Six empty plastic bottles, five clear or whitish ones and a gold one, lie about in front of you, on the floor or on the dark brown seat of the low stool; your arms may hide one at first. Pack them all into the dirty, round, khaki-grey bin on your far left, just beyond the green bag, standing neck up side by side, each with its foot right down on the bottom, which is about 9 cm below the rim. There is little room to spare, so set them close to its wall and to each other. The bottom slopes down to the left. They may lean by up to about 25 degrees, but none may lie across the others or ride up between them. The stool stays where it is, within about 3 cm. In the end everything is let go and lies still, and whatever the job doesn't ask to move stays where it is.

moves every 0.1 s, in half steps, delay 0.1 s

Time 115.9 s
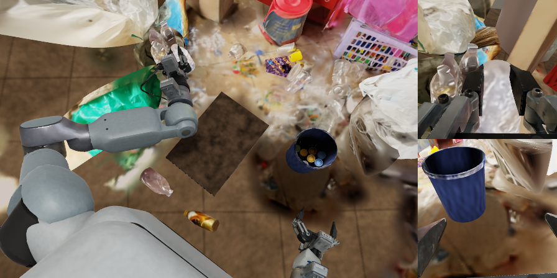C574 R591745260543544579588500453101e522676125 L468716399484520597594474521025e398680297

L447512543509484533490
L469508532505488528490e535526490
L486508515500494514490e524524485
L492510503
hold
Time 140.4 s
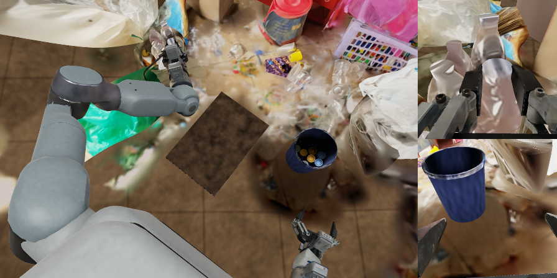C574 R591745260543544579588500453101e522676125 L464742420479528594597491525028e416660324

L505478489490504507514
L508458477480508517500e453474499
L516430464476518512518e418454494
L521422451474524501518
L522420445484514484512
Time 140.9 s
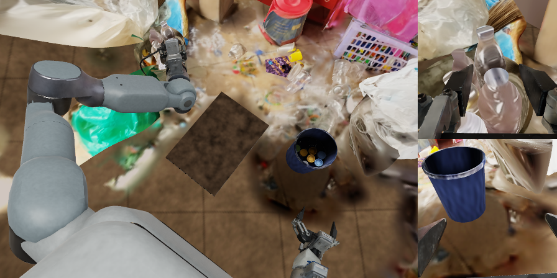C574 R591745260543544579588500453101e522676125 L464733415483539590598503517053e407655324

L532416448498502470500
L527434449498492480500
L514442458496486491500
L518452470498488497500
L515462477497490500500e515510504
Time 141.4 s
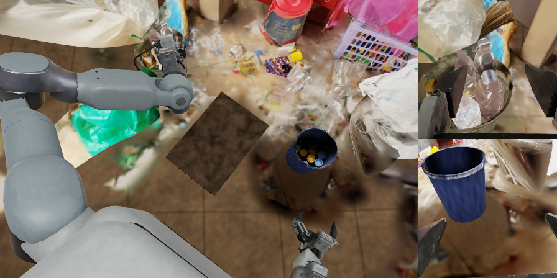C574 R591745260543544579588500453101e522676125 L467716404485545588597491522060e397646323

L511480488e510512500
L508492497
hold
hold
hold
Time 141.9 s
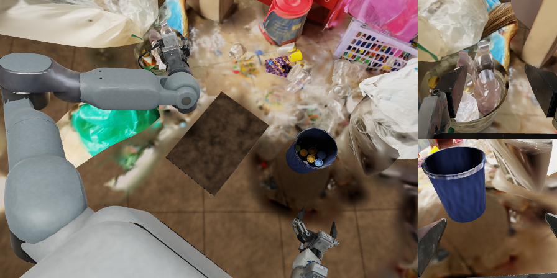C574 R591745260543544579588500453101e522676125 L469713401482546587596491525060e399647323

hold
hold
hold
hold
hold
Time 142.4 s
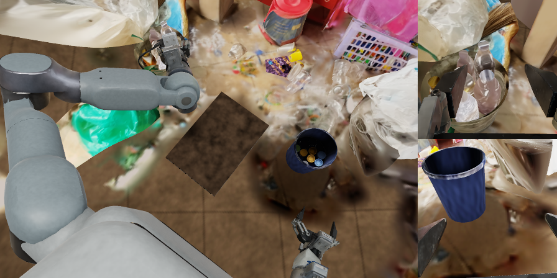C574 R591745260543544579588500453101e522676125 L469713401482546587596491525060e399647323

hold
hold
hold
hold
hold
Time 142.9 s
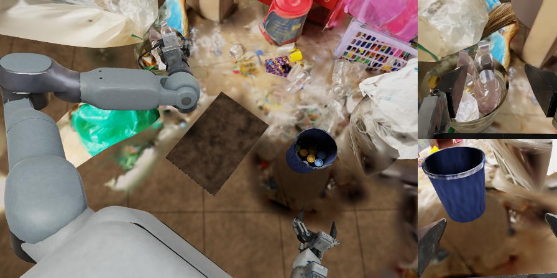C574 R591745260543544579588500453101e522676125 L469713401482546587596491525060e399647324

done
